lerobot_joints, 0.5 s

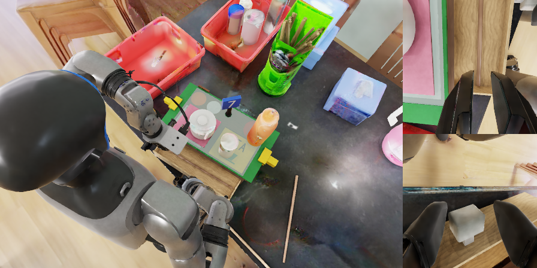R joints 20 -30 -2 -35 -75 -70 49, 80 -93 42, 9 47 -88, 14 87 48, 43. L joints -87 31 -80 -26 -95 71 23, 154 -22 119, 3 -29 -96, -99 11 -6, 15. Camera -4 -202 809, 31 15 -94, 43 -90 -1
{"right_j1.pos": 20.3, "right_j2.pos": -30.0, "right_j3.pos": -1.8, "right_j4.pos": -34.6, "right_j5.pos": -75.3, "right_j6.pos": -69.8, "right_j7.pos": 48.5, "right_grip.pos": 53, "left_j1.pos": -87.0, "left_j2.pos": 30.8, "left_j3.pos": -79.9, "left_j4.pos": -26.1, "left_j5.pos": -95.1, "left_j6.pos": 70.7, "left_j7.pos": 23.1, "left_grip.pos": 18}

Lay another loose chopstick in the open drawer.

{"right_j1.pos": 31.5, "right_j2.pos": -40.1, "right_j3.pos": -15.5, "right_j4.pos": -38.1, "right_j5.pos": -54.6, "right_j6.pos": -65.6, "right_j7.pos": 51.6, "right_grip.pos": 54, "left_j1.pos": -84.0, "left_j2.pos": 30.1, "left_j3.pos": -81.7, "left_j4.pos": -26.7, "left_j5.pos": -90.9, "left_j6.pos": 69.7, "left_j7.pos": 23.2, "left_grip.pos": 17}
